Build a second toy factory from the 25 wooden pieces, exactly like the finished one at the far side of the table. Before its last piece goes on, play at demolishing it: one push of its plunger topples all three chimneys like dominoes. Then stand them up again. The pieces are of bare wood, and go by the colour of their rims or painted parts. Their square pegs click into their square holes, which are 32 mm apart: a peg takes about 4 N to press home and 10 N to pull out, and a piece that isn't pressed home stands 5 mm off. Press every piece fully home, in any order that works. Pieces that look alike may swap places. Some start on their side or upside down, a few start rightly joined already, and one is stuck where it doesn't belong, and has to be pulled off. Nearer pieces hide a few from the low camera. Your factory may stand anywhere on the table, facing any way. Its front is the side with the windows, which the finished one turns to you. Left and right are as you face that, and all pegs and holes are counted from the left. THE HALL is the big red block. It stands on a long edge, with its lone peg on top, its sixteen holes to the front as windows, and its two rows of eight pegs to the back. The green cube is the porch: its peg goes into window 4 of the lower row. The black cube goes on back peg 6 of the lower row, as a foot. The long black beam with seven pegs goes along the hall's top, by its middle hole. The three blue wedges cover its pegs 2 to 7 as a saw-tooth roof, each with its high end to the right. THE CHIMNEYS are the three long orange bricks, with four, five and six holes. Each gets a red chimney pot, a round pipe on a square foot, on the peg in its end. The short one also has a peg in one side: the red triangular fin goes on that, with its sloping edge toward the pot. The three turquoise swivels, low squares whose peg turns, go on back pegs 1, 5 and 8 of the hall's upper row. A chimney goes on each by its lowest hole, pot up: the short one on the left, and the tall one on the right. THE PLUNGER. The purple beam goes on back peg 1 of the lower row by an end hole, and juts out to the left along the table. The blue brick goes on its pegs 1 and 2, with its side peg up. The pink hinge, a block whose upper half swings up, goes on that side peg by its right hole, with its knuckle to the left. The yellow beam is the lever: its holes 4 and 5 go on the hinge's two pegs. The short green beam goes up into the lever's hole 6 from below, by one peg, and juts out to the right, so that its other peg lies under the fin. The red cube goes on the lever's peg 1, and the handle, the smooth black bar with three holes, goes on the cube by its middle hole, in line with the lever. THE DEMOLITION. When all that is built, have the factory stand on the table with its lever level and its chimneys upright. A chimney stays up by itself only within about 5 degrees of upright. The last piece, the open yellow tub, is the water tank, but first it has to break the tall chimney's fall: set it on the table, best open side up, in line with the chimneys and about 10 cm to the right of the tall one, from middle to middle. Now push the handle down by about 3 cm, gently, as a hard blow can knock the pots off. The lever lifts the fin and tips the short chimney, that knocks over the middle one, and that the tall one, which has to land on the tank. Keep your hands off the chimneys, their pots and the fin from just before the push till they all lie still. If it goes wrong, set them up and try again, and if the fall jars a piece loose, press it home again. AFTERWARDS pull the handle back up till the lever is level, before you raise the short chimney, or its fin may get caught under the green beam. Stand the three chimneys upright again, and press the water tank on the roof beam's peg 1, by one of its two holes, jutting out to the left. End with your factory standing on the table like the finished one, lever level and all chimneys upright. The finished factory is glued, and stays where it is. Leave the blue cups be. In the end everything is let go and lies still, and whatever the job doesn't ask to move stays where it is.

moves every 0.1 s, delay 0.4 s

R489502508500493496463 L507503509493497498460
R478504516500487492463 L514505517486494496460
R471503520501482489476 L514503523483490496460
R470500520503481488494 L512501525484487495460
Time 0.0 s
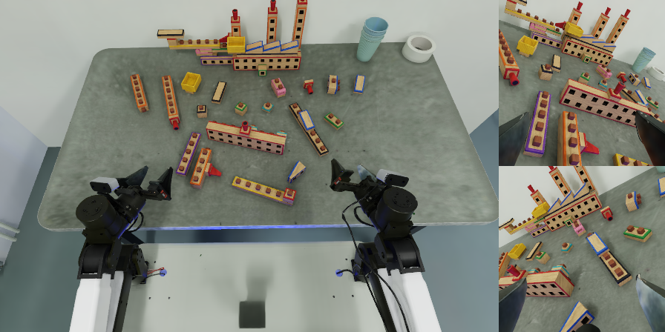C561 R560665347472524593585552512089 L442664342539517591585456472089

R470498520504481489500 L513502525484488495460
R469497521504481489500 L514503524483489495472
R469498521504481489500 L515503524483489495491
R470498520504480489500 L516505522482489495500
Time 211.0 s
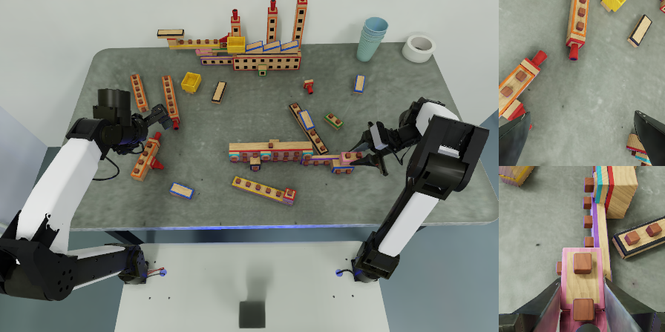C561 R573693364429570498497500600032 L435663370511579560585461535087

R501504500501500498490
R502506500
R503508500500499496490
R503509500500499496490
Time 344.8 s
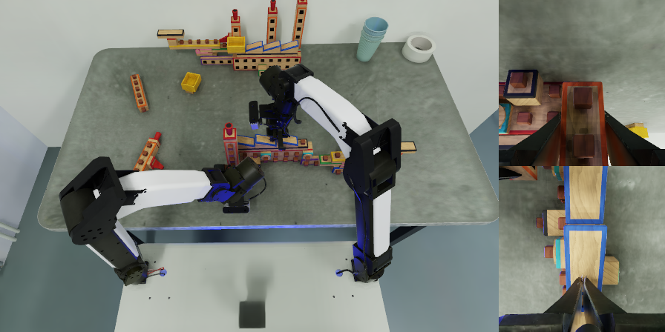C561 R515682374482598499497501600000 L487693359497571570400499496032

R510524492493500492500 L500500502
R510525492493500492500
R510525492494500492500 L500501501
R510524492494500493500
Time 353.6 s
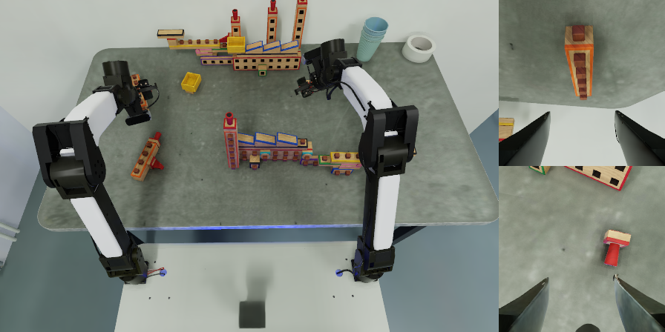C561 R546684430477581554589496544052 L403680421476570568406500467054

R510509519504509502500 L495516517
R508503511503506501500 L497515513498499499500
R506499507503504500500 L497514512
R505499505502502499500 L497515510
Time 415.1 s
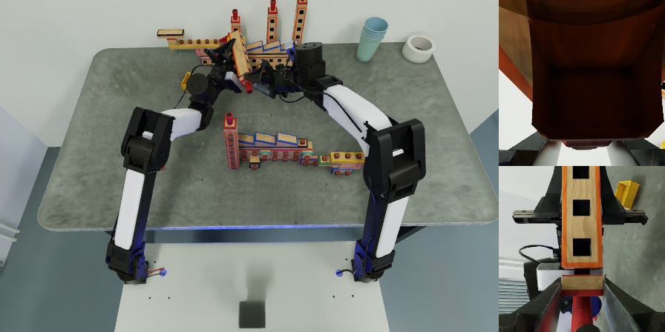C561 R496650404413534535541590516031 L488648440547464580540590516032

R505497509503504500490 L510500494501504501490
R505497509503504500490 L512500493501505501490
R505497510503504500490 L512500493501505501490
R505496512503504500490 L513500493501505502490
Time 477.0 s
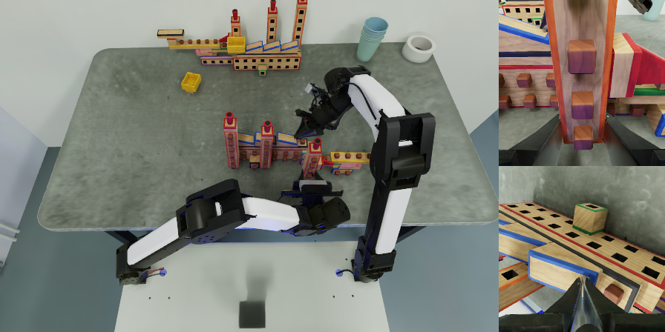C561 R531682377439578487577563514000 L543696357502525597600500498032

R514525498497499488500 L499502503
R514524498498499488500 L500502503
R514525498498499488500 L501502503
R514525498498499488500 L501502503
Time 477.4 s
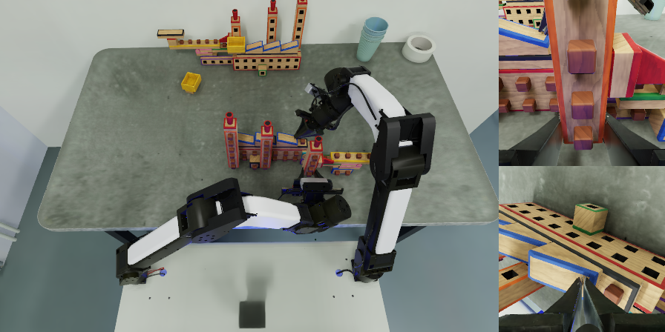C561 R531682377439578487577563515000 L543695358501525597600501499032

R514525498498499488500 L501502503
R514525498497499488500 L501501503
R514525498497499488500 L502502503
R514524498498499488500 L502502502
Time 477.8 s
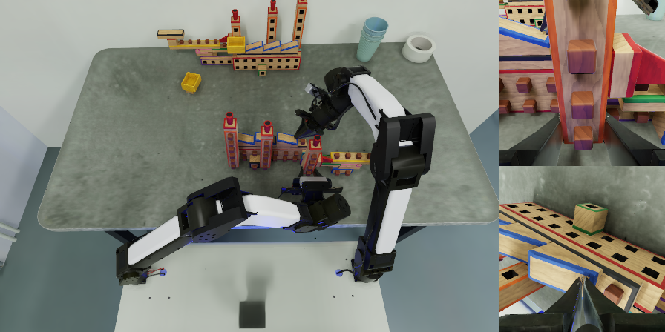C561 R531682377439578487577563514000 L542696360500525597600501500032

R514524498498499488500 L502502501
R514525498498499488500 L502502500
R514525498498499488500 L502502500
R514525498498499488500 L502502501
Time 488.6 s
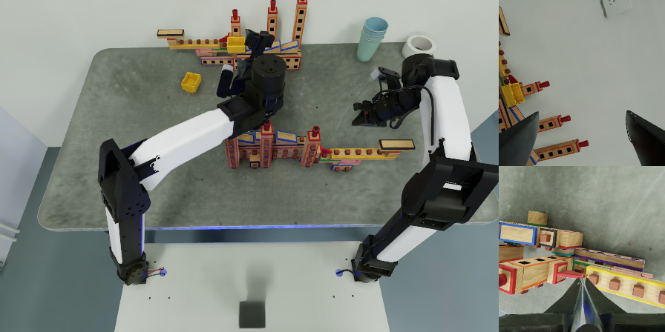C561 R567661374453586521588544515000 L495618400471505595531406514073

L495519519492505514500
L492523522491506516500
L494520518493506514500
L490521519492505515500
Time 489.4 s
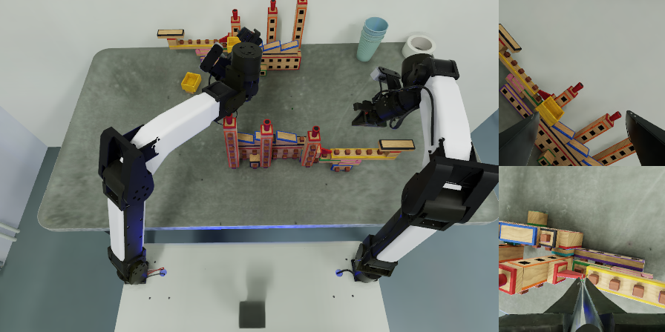C561 R567661374453586521588544515000 L487631418478515596564428526072

L491523516491507513500
L486525516491506513500
L484525517491507514500
L488522514492507512500
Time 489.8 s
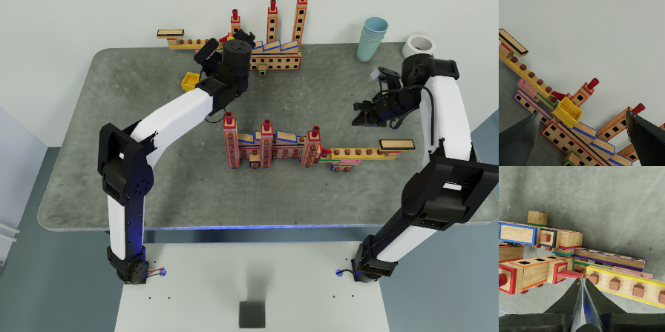C561 R567661374453586521588544515000 L482636423480520596574439528072

L485526515491507512500
L482526515490508513500
L486524513491508511500
L482526512491508511500
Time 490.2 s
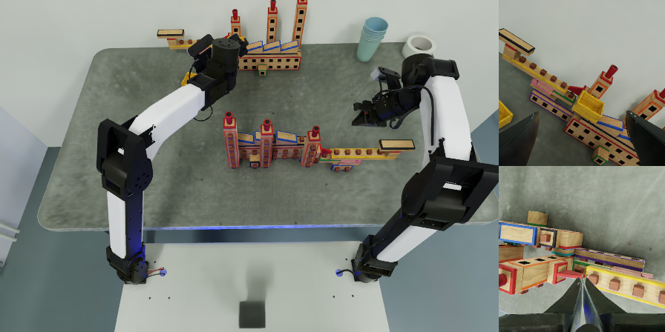C561 R567661374453586521588544515000 L477644429484528595584454528072

L480527513491509512500
L484526511492509511500
L480528510491509510500
L478528509490510510500
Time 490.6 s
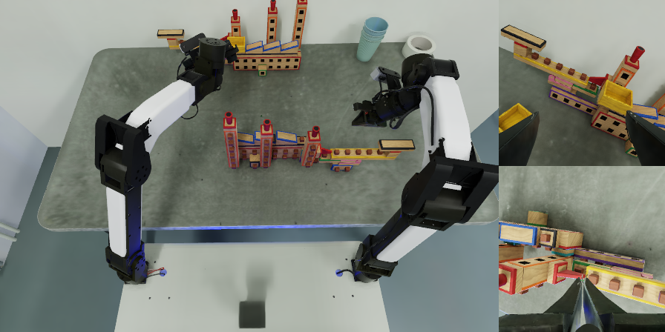C561 R567661374453586521588544515000 L468653434487538592592470526073

L480528508490510510500
L477529507491510509500
L478528506491511509500
L479527505491511508500
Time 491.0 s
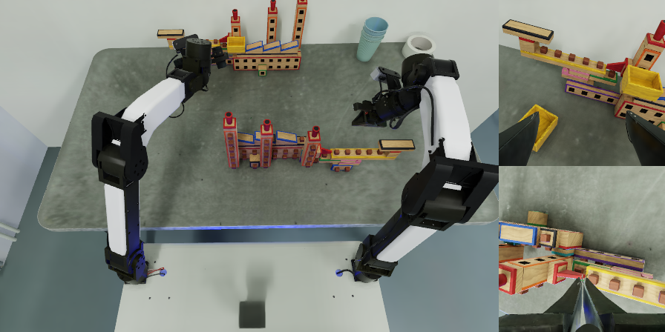C561 R567661374453586521588544515000 L461660438490545589596481521073

L477530503491512508500
L477530502491514507500
L481527501492513506500
L483528498492513506500
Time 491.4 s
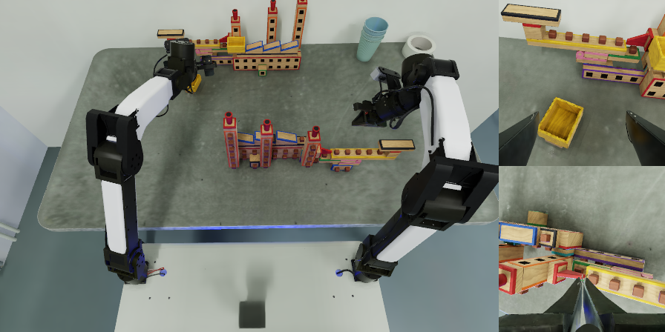C561 R567661374453586521588544515000 L450671440495556583599495510073

L486524498493513504500
L488522498494513503500
L490519498495510502500
L500515500497508500500
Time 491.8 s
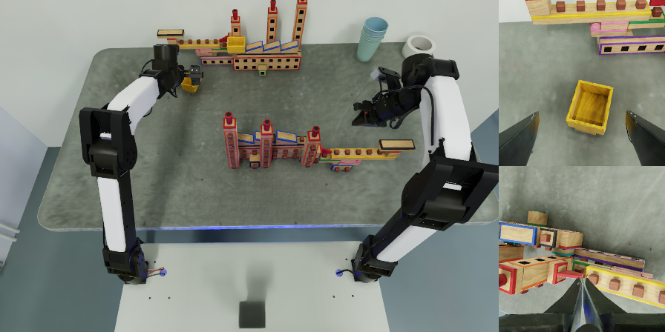C561 R567661374453586521588544515000 L441680440500563577600502499073

L509512502498508499500
L512511502499507498500
L511510501499506498500
L510508502499505498500
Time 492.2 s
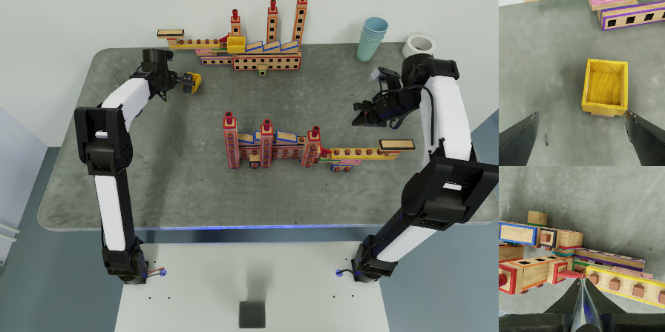C561 R567661374453586521588544515000 L435687439508570571599505485073

L509508503500505498500
L509508502500505498500
L508508502500505498500
L506506502500504498500
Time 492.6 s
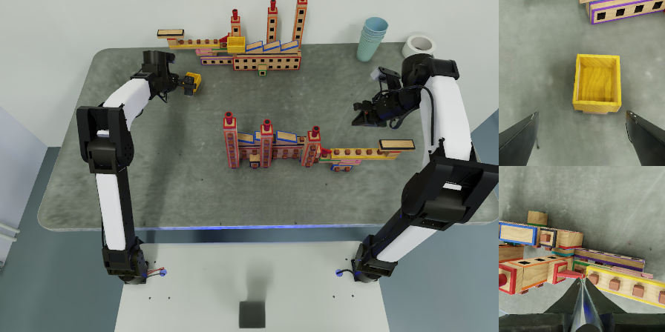C561 R567661374453586521588544515000 L437690439513571569598502479073

L504503502
L502501502
L501502501
L501502501
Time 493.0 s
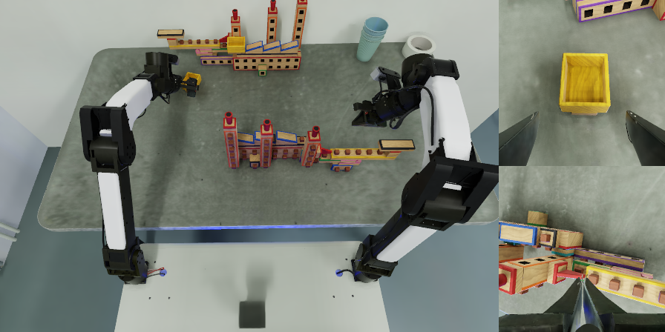C561 R567661374453586521588544515000 L440692439517571568597500475073

L501502501
L501502501
hold
hold
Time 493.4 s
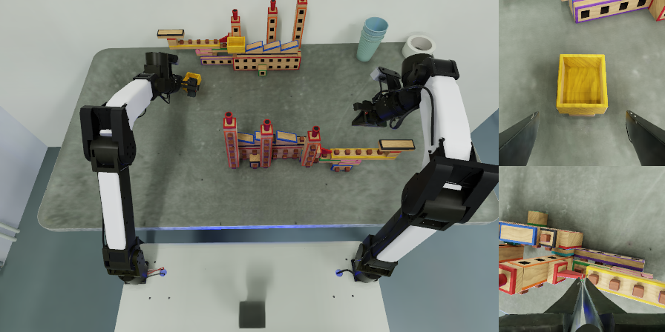C561 R567661374453586521588544515000 L441692440519571568596499474073

hold
hold
L502507507
L503512512
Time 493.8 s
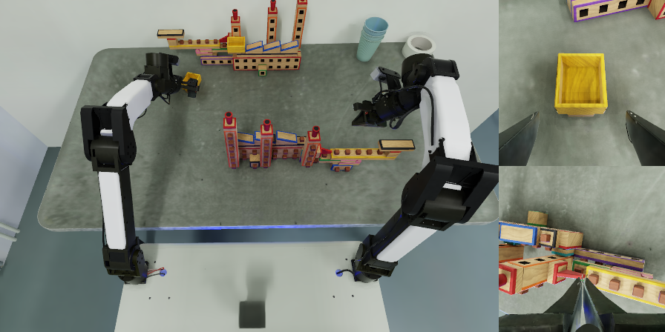C561 R567661374453586521588544515000 L441693440520571568596499473073

L504516512
L503510507
L503507506
L503506506
L503509505
L502509504
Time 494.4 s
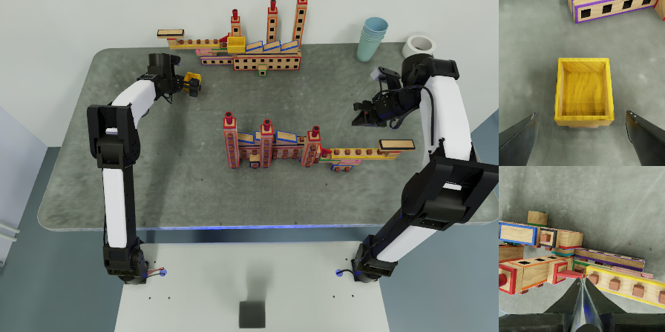C561 R567661374453586521588544515000 L441697444520570568596499473073

L501507504
L502507504
L502508504
L501507502
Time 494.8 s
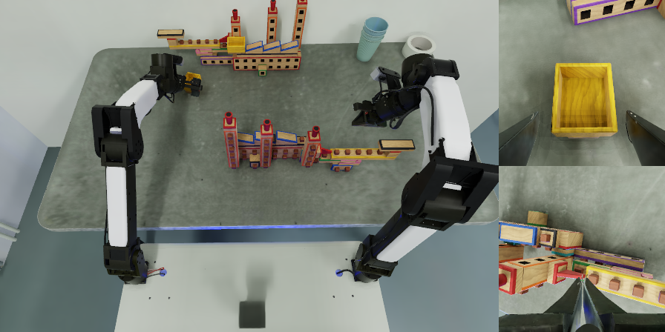C561 R567661374453586521588544515000 L442699447520570568596499472073

L500504500
hold
L500502499499499501460
L500503499499499501460
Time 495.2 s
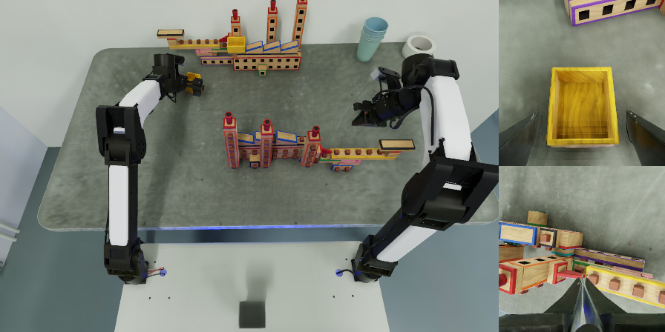C561 R567661374453586521588544515000 L443701448521570568596499472073

L499502499499499501460
L499502499499499500460
L500502499499500500460
L500502499499500500460
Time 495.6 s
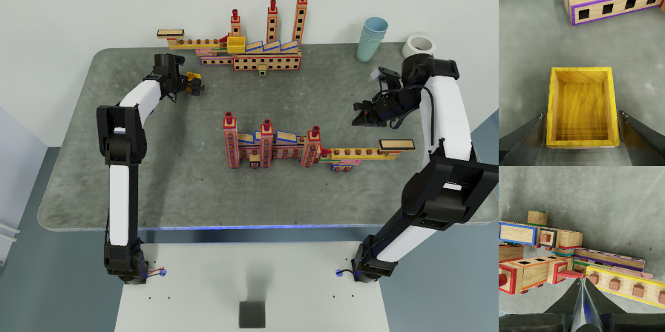C561 R567661374453586521588544515000 L443701449521570568596499472056

L500502499
L500502499
hold
hold
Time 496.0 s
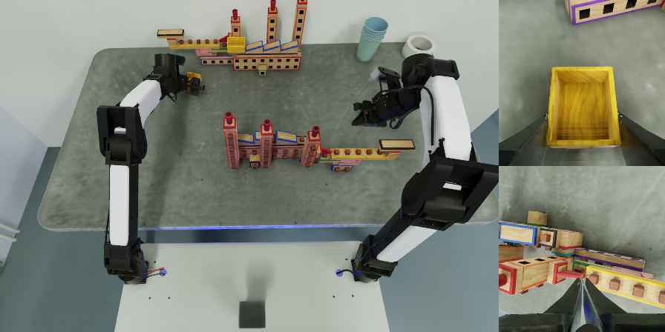C561 R567661374453586521588544515000 L443701449520570568596499472052

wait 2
L501487491500503500490
L503472482500507500490
L506471472500513500490
L508474468503517500490
L507483473503515500490
L507486474504516500490
L508486471505518499490
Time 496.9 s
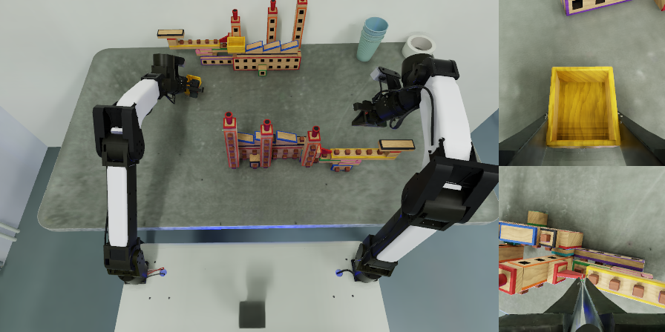C561 R567661374453586521588544515000 L444698443523573565595499468052

L508486475505516499490
L508485474505516499490
L509486470505517499490
L508487474505515499490
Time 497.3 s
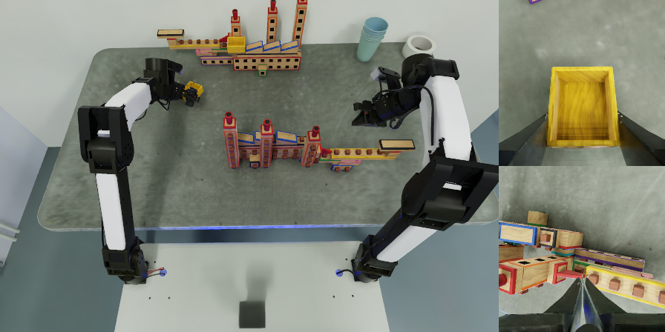C561 R567661374453586521588544515000 L446696430534574558587497452052

L508488473505516499490
L508489468504518499490
L507488472504516499490
L508488471504516499490
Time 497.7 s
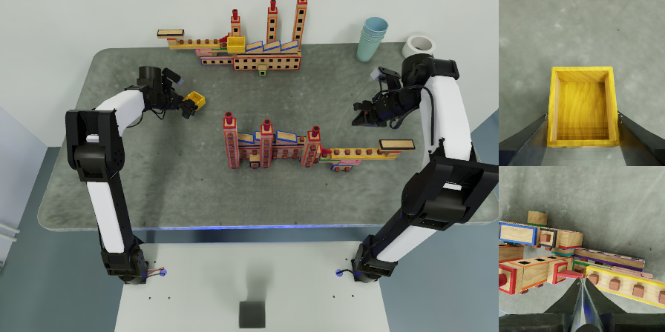C561 R567661374453586521588544515000 L448695419545573551577497436052

L509489467504518499490
L508490470503516499490
L508490470504516499490
L508490466504517498490
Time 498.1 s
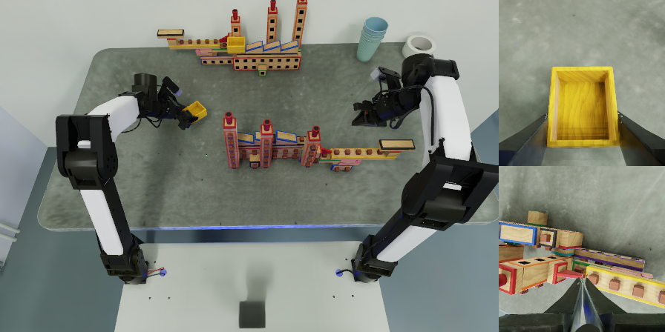C561 R567661374453586521588544515000 L451694407554573542564497424052

L508489470503516498490
L508490469503516498490
L508491465503517498490
L508491469503516498490
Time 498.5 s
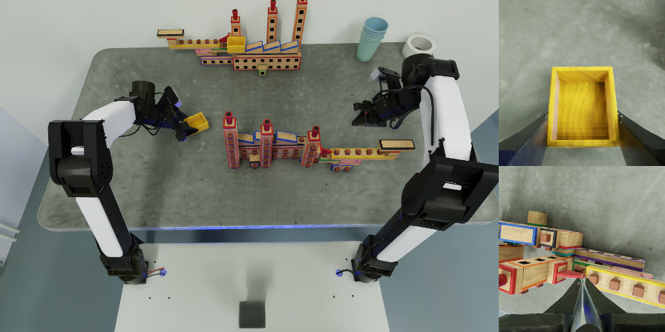C561 R567661374453586521588544515000 L453694397560573533551497414052

L509491469503516498490
L509492468503516497490
L508492469503515497490
L506493481503510497490
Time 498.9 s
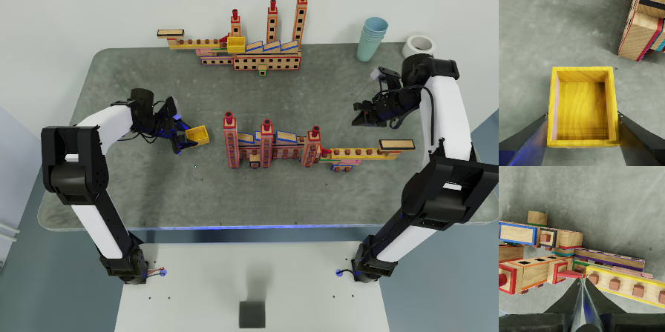C561 R567661374453586521588544515000 L455693383566573519532496405052

L505497487503508497490
L505500489503507497490
L506501488503507497490
L505500490503506497490
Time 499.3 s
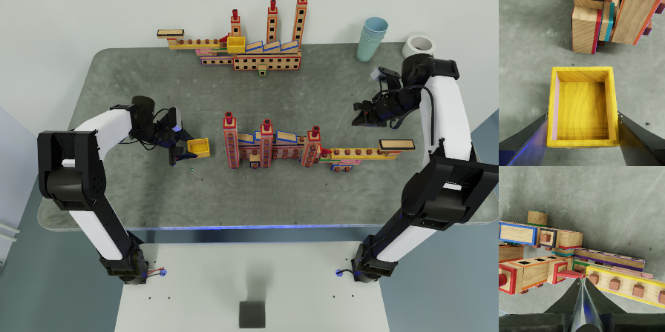C561 R567661374453586521588544515000 L457693373568573509517496402052

L505498493503504497490
L504497494502504497490
L505497495502504497490
L505498494502504497490
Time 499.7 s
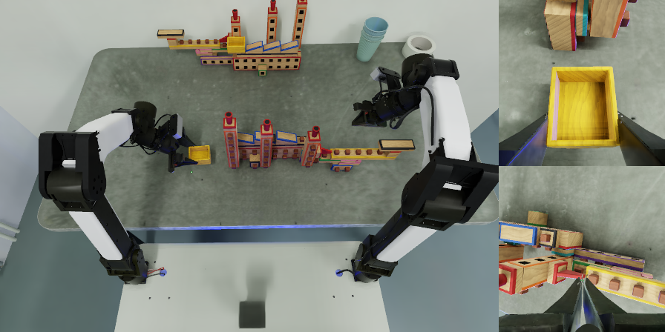C561 R567661374453586521588544515000 L458695368569572504509497400052

L504499493502504497490
L504497496502503497490
L503495499502501497490
L503494500502501497490
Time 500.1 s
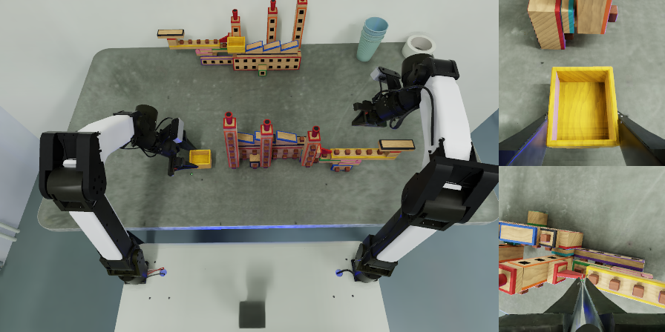C561 R567661374453586521588544515000 L458697366569572501505497400052

L503493501502501497490
L503493501502501497490
L503493501502500497490
L502495501
